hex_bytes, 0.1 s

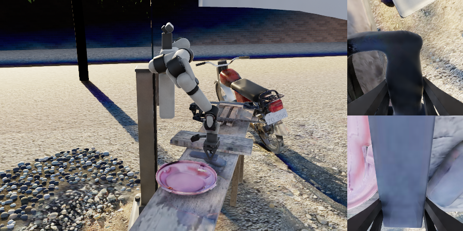R 197 760 1463, 1 100 0, 35 -1 94, 46. L 171 785 2130, -3 100 -2, -89 -2 46, 37. Base. Camera 845, 0 34 94, 100 0 0

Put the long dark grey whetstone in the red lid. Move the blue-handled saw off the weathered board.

8177D77F77CE7FF7E7B867FA8007FF7FC8077DBFFF800800800
